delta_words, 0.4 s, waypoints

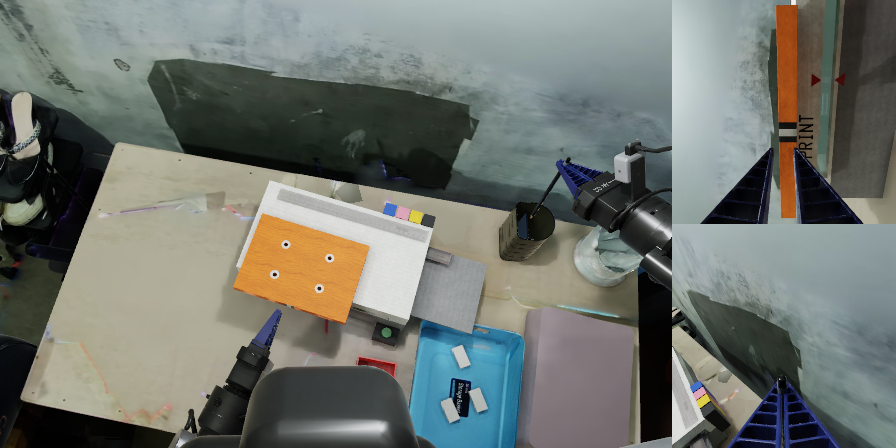R 408 895 464, -52 31 80, 85 11 51, 5. L -92 1076 235, 47 -1 88, 1 100 1, 21. Camera 1221, 1 93 36, 100 -2 0

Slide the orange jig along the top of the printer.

R right 1 down 61 away 1 tipnear 3 tipleft 1 close 5 L right 20 down 2 away 7 tipaway 0 close 21
